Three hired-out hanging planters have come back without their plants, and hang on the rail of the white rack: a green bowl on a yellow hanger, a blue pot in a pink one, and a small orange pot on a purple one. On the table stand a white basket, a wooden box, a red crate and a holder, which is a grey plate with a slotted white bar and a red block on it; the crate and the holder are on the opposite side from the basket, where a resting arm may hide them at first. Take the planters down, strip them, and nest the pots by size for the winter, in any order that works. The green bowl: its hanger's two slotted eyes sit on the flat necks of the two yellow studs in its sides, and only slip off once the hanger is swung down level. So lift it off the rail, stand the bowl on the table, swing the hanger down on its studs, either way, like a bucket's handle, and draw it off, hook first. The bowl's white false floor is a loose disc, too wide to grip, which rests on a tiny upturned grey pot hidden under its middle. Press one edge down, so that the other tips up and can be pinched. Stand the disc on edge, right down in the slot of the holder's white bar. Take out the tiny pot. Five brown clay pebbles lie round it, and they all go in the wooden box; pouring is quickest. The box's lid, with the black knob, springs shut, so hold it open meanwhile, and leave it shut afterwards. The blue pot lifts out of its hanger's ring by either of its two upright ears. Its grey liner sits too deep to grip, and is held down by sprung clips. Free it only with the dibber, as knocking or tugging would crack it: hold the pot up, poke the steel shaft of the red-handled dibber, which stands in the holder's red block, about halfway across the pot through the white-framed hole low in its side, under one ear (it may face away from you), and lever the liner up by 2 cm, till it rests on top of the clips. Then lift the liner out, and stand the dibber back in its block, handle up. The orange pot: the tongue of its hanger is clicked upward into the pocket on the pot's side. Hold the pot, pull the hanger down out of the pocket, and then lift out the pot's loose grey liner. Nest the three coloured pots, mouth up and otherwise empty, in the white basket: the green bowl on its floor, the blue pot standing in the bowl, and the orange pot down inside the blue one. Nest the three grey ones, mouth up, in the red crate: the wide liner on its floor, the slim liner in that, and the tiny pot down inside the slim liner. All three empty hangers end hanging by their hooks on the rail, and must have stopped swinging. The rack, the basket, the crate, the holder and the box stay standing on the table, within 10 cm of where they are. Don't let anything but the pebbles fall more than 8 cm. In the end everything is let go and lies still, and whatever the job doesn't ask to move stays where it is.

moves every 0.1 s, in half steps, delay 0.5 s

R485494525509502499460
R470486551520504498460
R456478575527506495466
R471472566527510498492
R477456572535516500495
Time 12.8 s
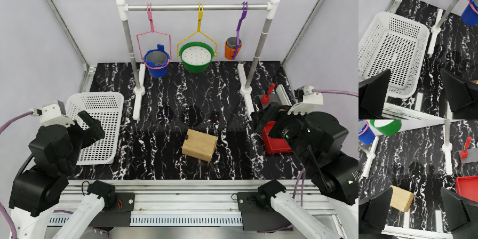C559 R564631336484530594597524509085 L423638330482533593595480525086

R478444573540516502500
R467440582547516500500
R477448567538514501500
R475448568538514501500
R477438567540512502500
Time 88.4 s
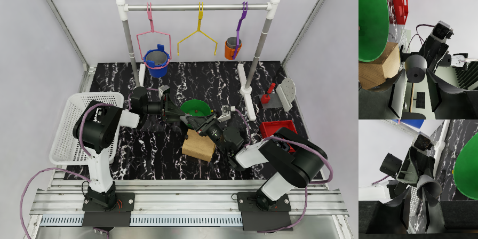C559 R506673359441494581532590530019 L503679363600505501505400503035

hold
hold
hold
R500502500499500498480
R500504500499500498480
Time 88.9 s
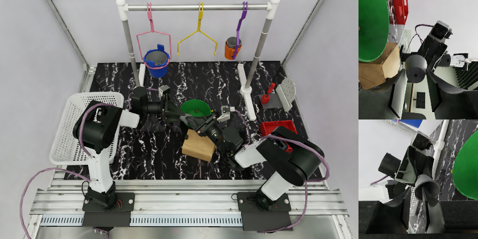C559 R506674359441494581531590529019 L503679363600505501505400503035

R500502500499500498488
R499496498
hold
hold
hold
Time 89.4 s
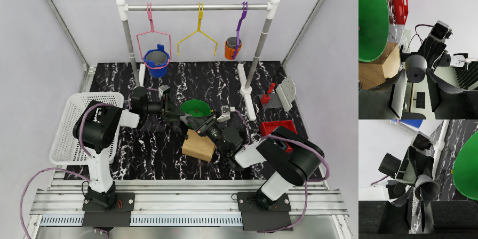C559 R506675359442495581532591528004 L503679363600505501505400503035

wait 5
L501500502498500501521
L501500502498500501521
L500500500500500500518
hold
hold
hold
hold
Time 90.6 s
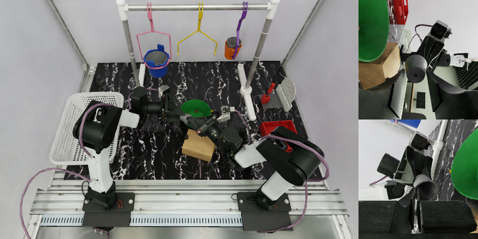C559 R506675359442495581533590529004 L503679363600506502506400504054

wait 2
L481496500
L460496498
L442496497
L431494494
R510504501492498486496 L453486488
R523506503486498473496 L475482482502508499500
R532506502481496460496 L493480481502508499500
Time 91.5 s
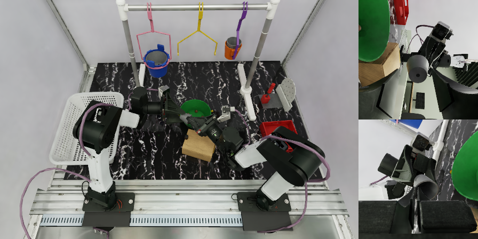C559 R506674359442495581533590529004 L502679364600506502506400504055

R540518504478498450496 L499482482500508500500
R539550503469496439496 L500482484510504508500
R539576500462496432496 L502480485520500518500
R543586498458496429496 L506478487531498528500
R547582493459496431496 L509484495535494532500
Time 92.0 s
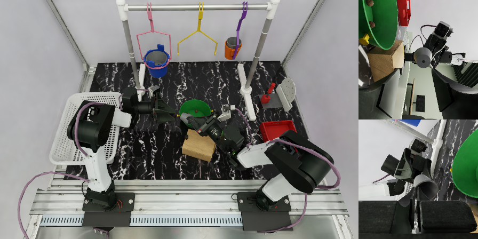C559 R508670359441498580536589528004 L493681366600506505505400503055

R552574490462494432496 L512496500536492537469
R553566487464494435496 L508506502533488541469
R556560488464494435496 L506508503533488541477
R556554485467494436496 L507502508536488541500
R558556489467496436496 L507498517540488539500
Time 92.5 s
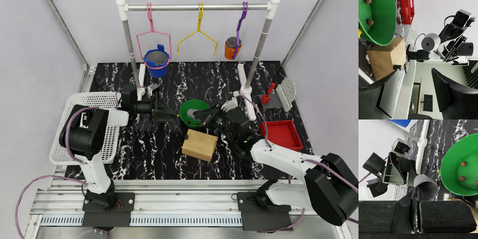C559 R514669361443526578560578517004 L493677363599513506514401491055

R563564488464496435496 L509498523542486540500
R573574489463498434496 L509500534541486538500
R581574492464500431496 L509500543543486537500
R591574493465500433496 L511502561545486536500
R597576491466498432496 L513504569546486535500
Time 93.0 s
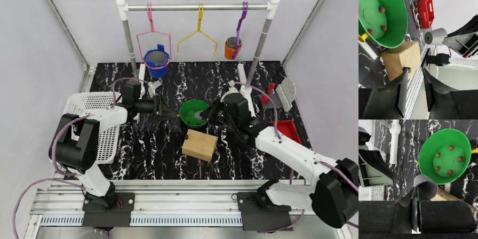C559 R520670361452552571580559510004 L495678362593533515536411473024

R609580491467498433496 L515506580548486534500
R615582490467498433496 L517516588545488534500
R592566490474498448496 L512518574534490526500
R591562493476498451496 L513520581535490524500
R594562493476496451496 L515514589538490521500
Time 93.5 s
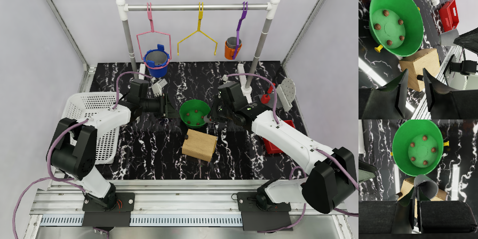C559 R529677361471575559594533504004 L497681367583547530555429457024

R587556497479498457496 L520502586538492517500
R584558497479498457496 L526504594540492516500
R574554496482498462496 L523502593540492516500
R569550494483496464496 L524500595539492514500
R559546493484498470496 L521496578532494511500
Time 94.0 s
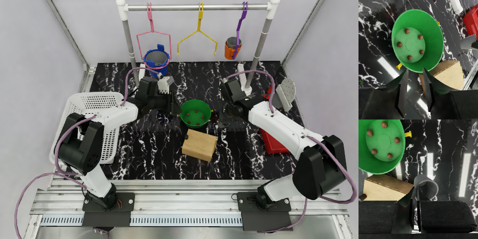C559 R544686361491587548600509502004 L498687377573554542568449448024

R555550491485498471496 L516486555525494506500
R548554488485500474496 L515478540519496500500
R547556486485500474496 L516472530515496498500
R545556485486500476496 L516474528512498497500
R538554486488500479496 L517476525511498496500
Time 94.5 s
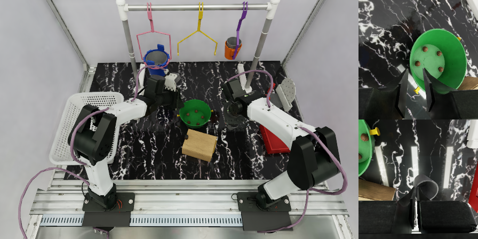C559 R553692362504590542600494503004 L501693390566555552574466442024

R533550490490500483496 L516478523510498497500
R530550492491502485496 L513482518508498498500
R527552491492502486496 L509490511
R529552490492502486496 L503496505
R528546488492502486496
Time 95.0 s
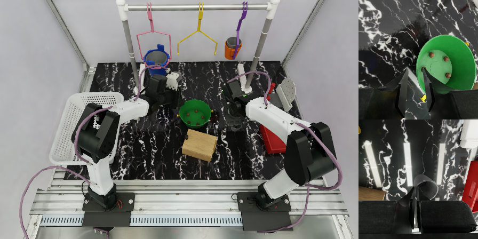C559 R556696362509591539599488504004 L501693392564554555575470442024

R526540489492502486496
R526534489492502486496
R526532489492502486496
R527532486492500486496
R527534486491500485496
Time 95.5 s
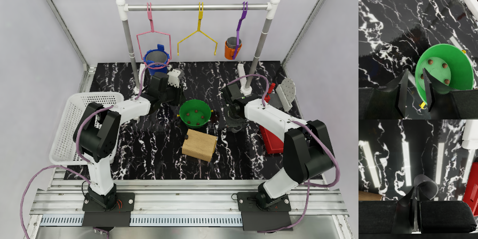C559 R557699362510592539599487505004 L503690395564551557575472441024

R524530486490500487496
R518518492495502491496
R510504497
R504498500
R498496501
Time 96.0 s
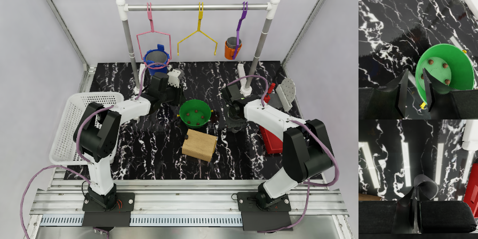C559 R558702361512592538599485505004 L503690395564551557575472441024

R497496502
R498496501
R498496501
R498496501
R497496499
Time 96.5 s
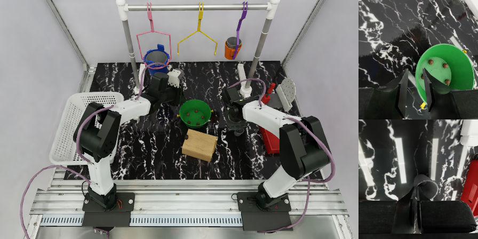C559 R561704360517592535598480505004 L503690395564551557575472441024

R497496499
R498496501
R498496501
R498496501
R498496501
R498496501
R498496501
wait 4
R497500499498498501514
R497500499498498501510
R497500499498500501509
hold
hold
hold
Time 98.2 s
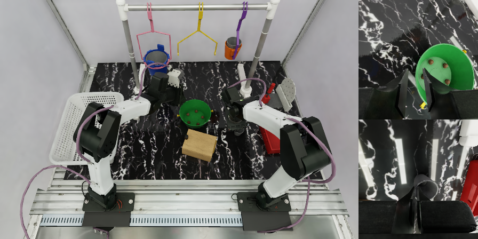C559 R561704360517592536598480504004 L503690395564551557575472441024

hold
hold
R500480500
R500460500
R496444500
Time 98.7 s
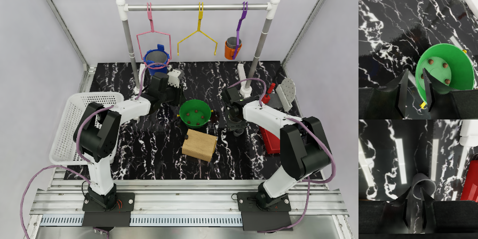C559 R561704360516592536598481505014 L503690395564551557575472441024

R492436495503500501500
R468444484509506504525
R443456474515512505525
R427468471517514506519
R422474474520518507500
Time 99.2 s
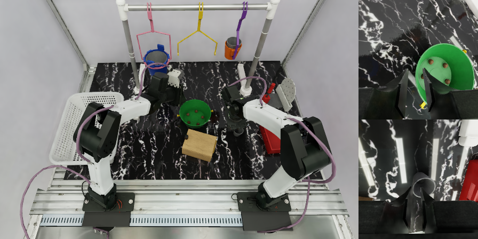C559 R560700361516592536598481505014 L503690395564551557575472441024

R427474483526524508500
R426470486528528509500
R445472493526526505500
R444472496526526505500
R443472494528528504500
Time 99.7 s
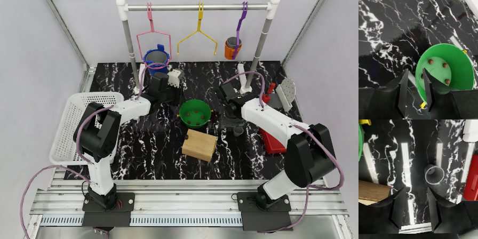C559 R549692357512590541599486503039 L503690395564551557575472441024

R431474490528528504500
R445482493524522502500
R448490494522524498500
R449498493520526495500
R439496492522526494500
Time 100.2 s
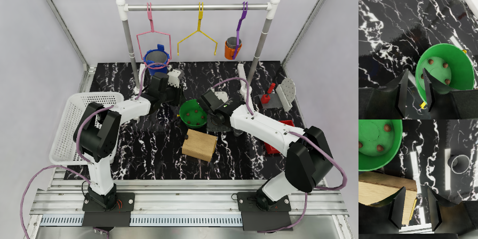C559 R535689354511585551599492491039 L503690395564551557575472441024

R446496490520520495500
R461498493519520493500
R476498498518520492500
R477498500517518490500
R478502499515514491500
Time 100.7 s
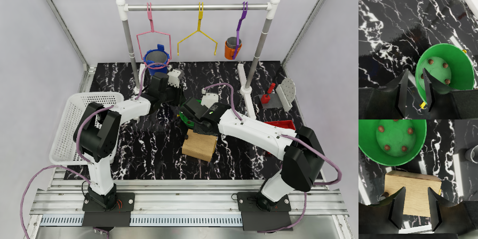C559 R519684350511579560598499483039 L503690395564551557575472441024

R485504498513512490500
R493504500512512488500
R494504501512510488500
R494504501512508488500
R496506500512508488500
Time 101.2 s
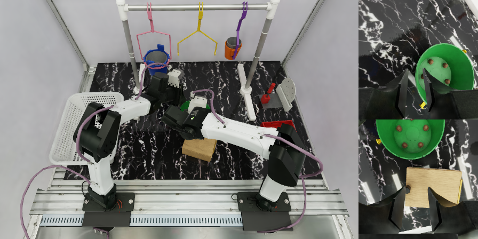C559 R509683348514575565597503476039 L503690395564551557575472441024

R494504501512508488500
R499506503510506489500
R505508504509504488500
R510508506508504486500
R511508507508504486500
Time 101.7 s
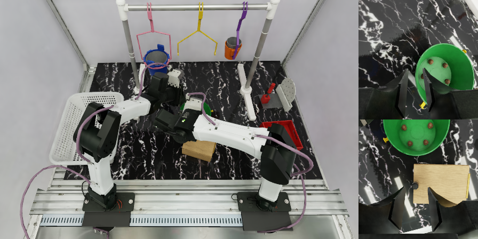C559 R506682347516573566596504472039 L503690395564551557575472441024

R510508506507502489500
R510508506507502489500
R509508504506502490500
R508508502504500491500
R505506501501500495500
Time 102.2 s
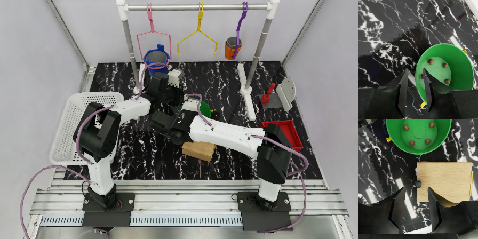C559 R504681347518572567595504470039 L503690395564551557575472441024

hold
hold
hold
hold
R502518496 L505514497
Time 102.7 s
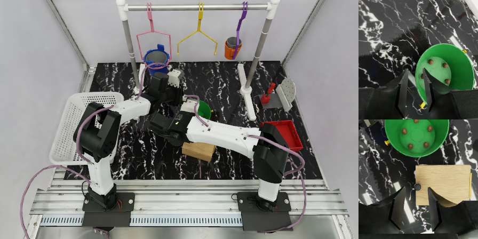C559 R505682348521569569595501469039 L503690395564551557575472441024

R504532495500502500500 L509526495
R506540494 L510536494
R498532497 L512538493
R491526501503502505500 L512548488
R489524504503502505500 L508548486
R490526503 L505550485
R490528503 L504548486
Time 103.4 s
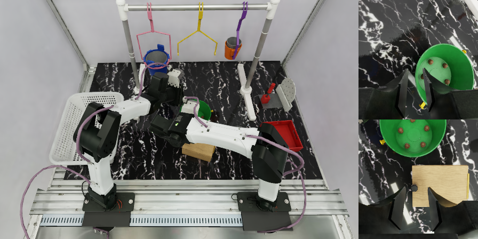C559 R507686347524569568595498469039 L503690395565550558575471441024

R492528502 L504548486
R490528503 L502548487
R490524503 L503544489
R490518503 L499540491
R492512502 L498534492
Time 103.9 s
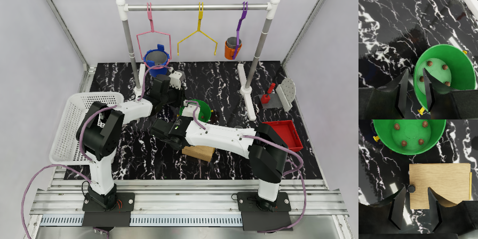C559 R507689346524569568595498468039 L505693395565549557575471440024

R492510502 L497532490
R494510501 L497530490
R494508501 L497532490
R496508500 L497528490
R496506500 L497520495
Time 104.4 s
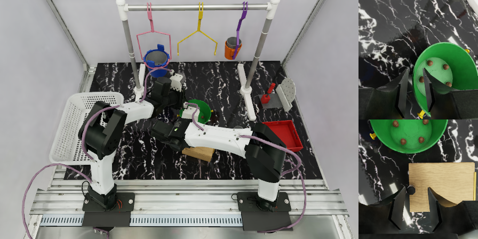C559 R507692346524569568595498468039 L506696394566549557574471440024

R498504501 L499506498
hold
L501496502
hold
hold
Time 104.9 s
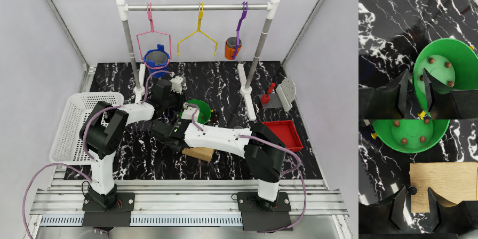C559 R506693347523569569595500468039 L505700393564551557575471441024

hold
R502500499500500500460 L500498500499502498476
R502500499500500500460 L500498500499502498476
R500500500500500500474 L500498500499502498485
R502498499499500498486
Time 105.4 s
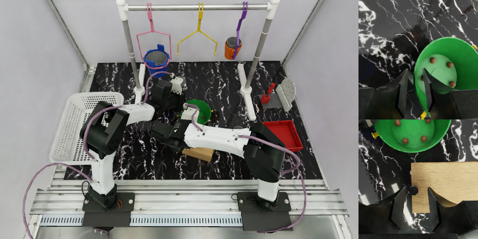C559 R506693347523569569595500468039 L505700393564551558576472441024

R502498499499500498486
R502500499499500498486
R502500499
hold
hold
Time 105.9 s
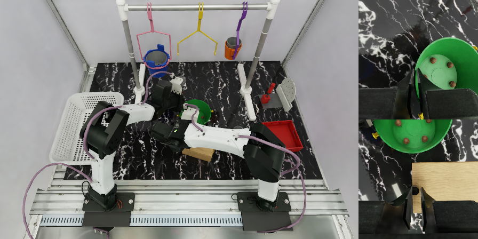C559 R506693347523569569595501468014 L505699393564551558576471441005

hold
R500490500499500503490
R502482499501500506490
R506462499503500512490
R510444497506500518490
R519420493508500525490
R526404489509500532490
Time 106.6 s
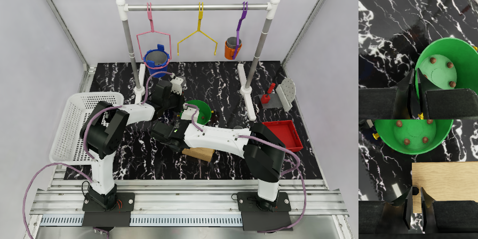C559 R506693347523569569595501468014 L506700393565551556575471440005

R539400484509498534490
R547406481508498533490
R559420479507498531490
R565430476506498529490
R570442473504496530490 L500480500
R573448471504496530490 L500462500
